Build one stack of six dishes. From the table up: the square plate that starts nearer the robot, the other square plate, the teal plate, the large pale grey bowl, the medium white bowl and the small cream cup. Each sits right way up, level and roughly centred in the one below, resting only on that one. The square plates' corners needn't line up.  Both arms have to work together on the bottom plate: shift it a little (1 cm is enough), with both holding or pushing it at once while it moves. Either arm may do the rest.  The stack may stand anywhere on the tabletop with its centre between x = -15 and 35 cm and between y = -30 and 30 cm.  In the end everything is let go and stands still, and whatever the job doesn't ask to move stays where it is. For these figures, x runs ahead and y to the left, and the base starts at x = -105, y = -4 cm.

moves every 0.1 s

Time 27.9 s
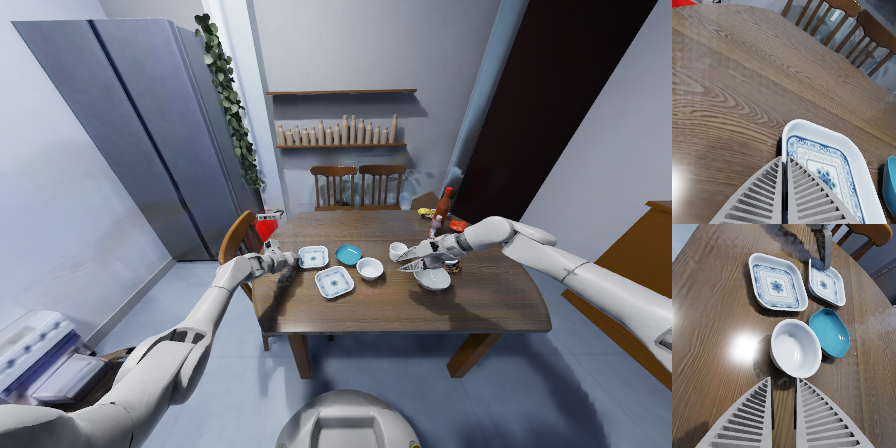C534 R558638382446576537485448584023e617578266 L449666424530559575585449507002e417588280 E500533

L501494500
L501491499
L501489498
L500487498
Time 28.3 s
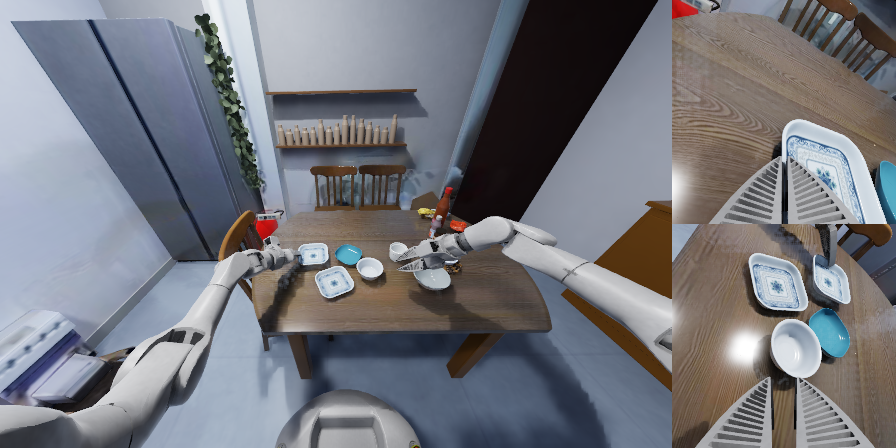C534 R558638382446576537485448584023e617578266 L449662425529559575586449507002e416588280 E500533

L500487497
L500492497
L501499497
L500502498
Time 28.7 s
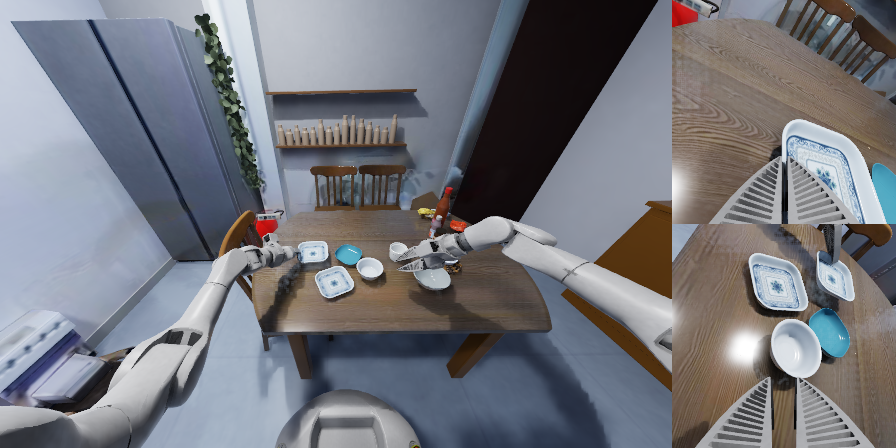C534 R558638382446576537485448584023e617578266 L449659425529559575586449507002e416589279 E500533

L500502498
L500501498
L500501498
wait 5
L503498499e502502498
L510495497500499501499e504505496
